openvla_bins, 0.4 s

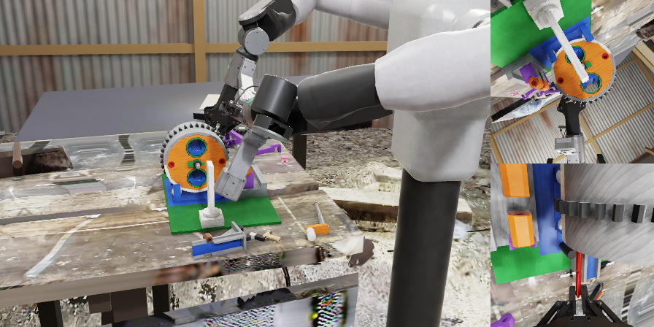R -79 -64 1358, -39 87 29, -90 -29 -32, 6. L -7 -90 1080, -20 -5 98, -90 -39 -21, 57. Camera 531, 0 -93 -36

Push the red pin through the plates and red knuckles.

129 130 122 128 128 128 0 128 128 128 128 128 128 204
